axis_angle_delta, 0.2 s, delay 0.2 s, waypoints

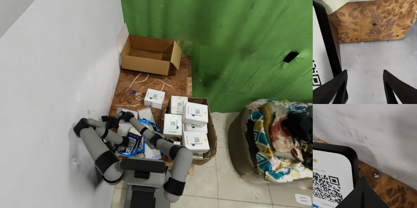R 334 349 106, -52 63 -58, 83 52 -18, 0. L 185 314 108, -4 63 -77, -100 1 6, 48. Camera -118 -45 1298, 51 2 -86, 8 -100 2

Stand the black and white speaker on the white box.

right position: -1.2 -0.1 -0.6; rotation: -0.41 0.91 0.06 1.1
left position: 2.0 0.0 0.0; rotation: 0.03 -0.90 -0.44 2.5; gripper: 4.9
